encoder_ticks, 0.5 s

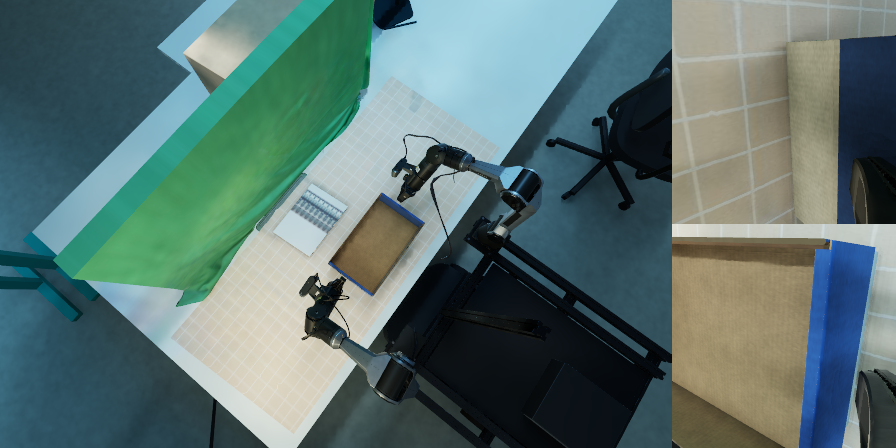R joints 1 102 -69 39 65 -23, 342 -169 118, 4 57 -82, 9 -82 -57, 0. L joints 4 97 -64 -41 65 27, 330 211 116, 9 -57 -81, -2 -82 58, 0. Camera 319 238 1218, 13 -16 -98, -78 -63 0
2055,3214,1259,2497,2782,1789,0,2095,3149,1321,1583,2792,2355,0

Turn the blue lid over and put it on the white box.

2061,3232,1261,2496,2780,1798,0,2085,3162,1326,1582,2790,2345,0
